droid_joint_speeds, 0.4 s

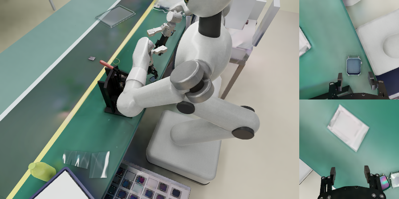R joints 73 98 -104 -122 53 37 16, 301 -336 414, 31 22 -92, 70 -71 7, 61. L joints -53 6 81 -92 17 58 -75, 267 -121 390, -9 -23 -97, -92 39 -1, 55. Camera 1 640 1249, 20 -54 -82, -94 -35 0

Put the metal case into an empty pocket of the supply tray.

[0.00, 0.00, 0.00, 0.00, 0.00, 0.00, 0.00, 0.12, -0.02, -0.04, 0.19, 0.21, -0.29, -0.18, 0.34, 0.23]
